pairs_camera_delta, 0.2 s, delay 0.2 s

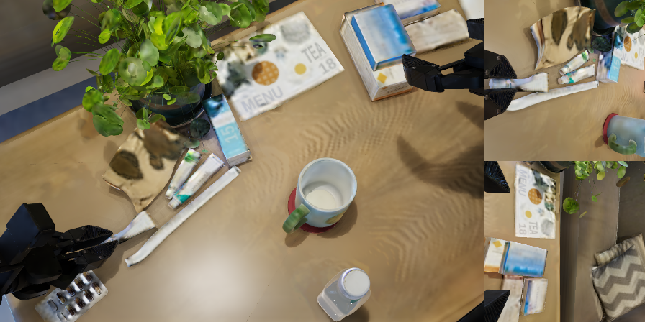R 267 -169 783, -39 -36 85, 86 -47 19, 108. L -208 125 853, 58 -11 81, 58 76 -31, 14. Camera 882, 0 -38 -92

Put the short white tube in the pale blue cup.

R: position x=+0 y=+0 z=+0 rotation rx=+0.0 ry=-0.1 rz=+0.0 grip=-1 | L: position x=-6 y=-6 z=-18 rotation rx=+0.5 ry=-0.1 rz=+0.0 grip=-6
